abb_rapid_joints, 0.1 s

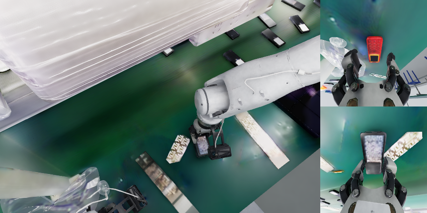R joints 26 -81 -60 -89 -76 -37 -18, 364 -104 52, -17 7 -98, 36 93 1, 54. L joints 47 -21 -25 -118 40 -33 -70, 280 299 60, 0 0 -100, -99 -13 0, 77. Camera 294 127 753, 34 -22 -92, -53 -85 0
T_ROB_R: MoveAbsJ [25.9,-81.1,-60.3,-88.9,-75.9,-37.2,-18.3], vmax, fine, tool0;
T_ROB_R: g_MoveTo 53.5;
T_ROB_L: MoveAbsJ [46.7,-20.8,-24.9,-118.3,39.6,-33.3,-70.1], vmax, fine, tool0;
T_ROB_L: g_MoveTo 77.5;

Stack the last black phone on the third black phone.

T_ROB_R: MoveAbsJ [26.1,-81.2,-60.3,-88.9,-75.7,-37.3,-18.4], vmax, fine, tool0;
T_ROB_R: g_MoveTo 78.4;
T_ROB_L: MoveAbsJ [48.7,-21.4,-23.6,-115.9,44.3,-33.6,-66.1], vmax, fine, tool0;
T_ROB_L: g_MoveTo 78.4;
